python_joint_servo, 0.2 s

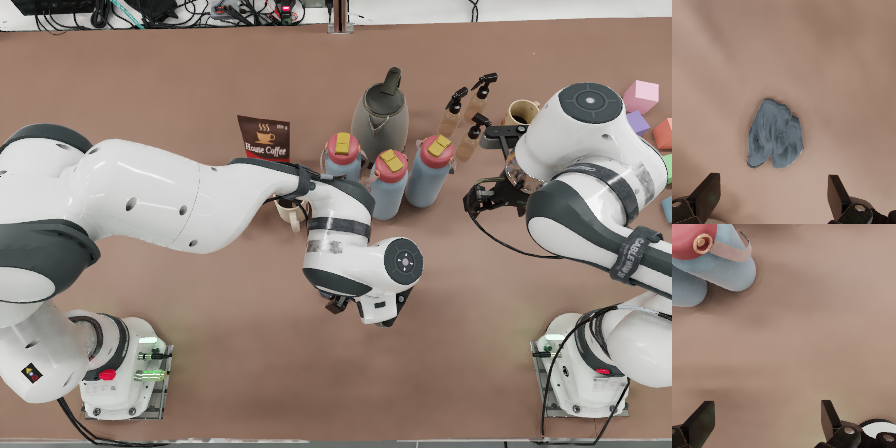R joints 30 -42 15 -158 11 117 35, 227 -296 262, 0 0 -100, 3 -100 0, 86. L joints -47 25 -37 -115 28 118 23, 128 14 105, 14 27 -95, -85 53 3, 85. Camera -89 8 1036, 36 2 -93, -1 -100 -2
right.servo_j([0.515, -0.736, 0.257, -2.754, 0.186, 2.042, 0.606])
right.gripper.move(0.086)
left.servo_j([-0.813, 0.445, -0.639, -2.009, 0.491, 2.061, 0.394])
left.gripper.move(0.085)

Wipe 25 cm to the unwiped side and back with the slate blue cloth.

right.servo_j([0.515, -0.736, 0.258, -2.754, 0.186, 2.042, 0.606])
left.servo_j([-0.844, 0.476, -0.620, -1.979, 0.525, 2.061, 0.347])
left.gripper.move(0.086)
